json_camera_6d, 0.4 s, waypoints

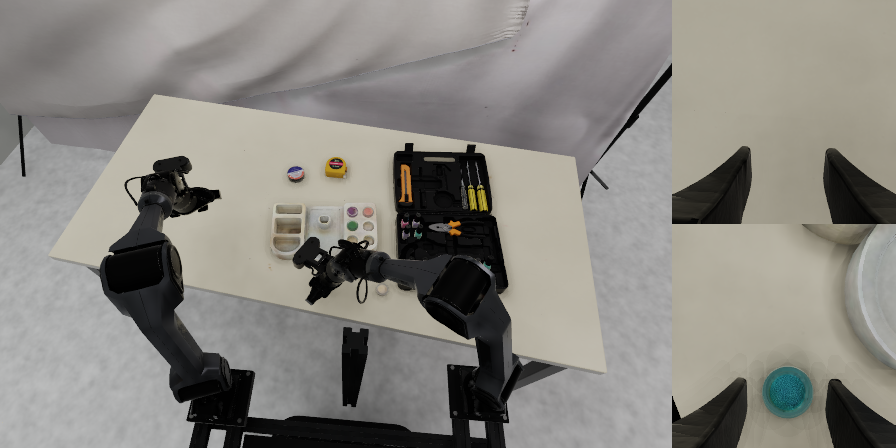R -33 141 997, -27 30 91, 60 -69 41, 44. L -358 -42 994, -8 17 98, 97 -22 11, 39. Camera 962, -2 -51 -86
{"right": {"position": [-0.033, 0.141, 0.997], "rotation": [-0.754, -0.657, -0.012, 0.597, -0.692, 0.405], "gripper": 0.044}, "left": {"position": [-0.358, -0.042, 0.994], "rotation": [-0.232, -0.962, 0.145, 0.969, -0.217, 0.115], "gripper": 0.039}}

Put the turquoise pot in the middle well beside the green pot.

{"right": {"position": [-0.033, 0.148, 1.009], "rotation": [-0.760, -0.649, 0.012, 0.597, -0.692, 0.405], "gripper": 0.044}, "left": {"position": [-0.358, -0.042, 0.994], "rotation": [-0.232, -0.962, 0.145, 0.969, -0.216, 0.116], "gripper": 0.040}}
